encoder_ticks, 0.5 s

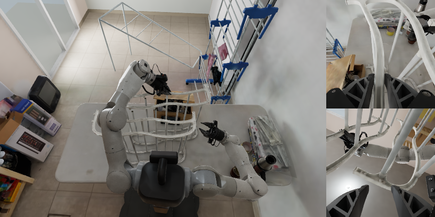R joints 80 18 -96 -100 -80 41 -82, 319 -223 457, 9 83 55, -92 28 -28, 36. L joints 134 79 -125 -51 -102 16 -80, 505 -12 526, -2 -69 -73, -100 2 2, 14. Camera -193 -2 1379, 56 2 -83, 6 -100 1
2957,2251,954,909,1135,2517,1119,36,3569,2946,622,1471,887,2230,1133,14

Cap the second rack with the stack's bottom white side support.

2957,2251,954,909,1135,2517,1119,36,3572,2943,618,1466,885,2236,1138,0
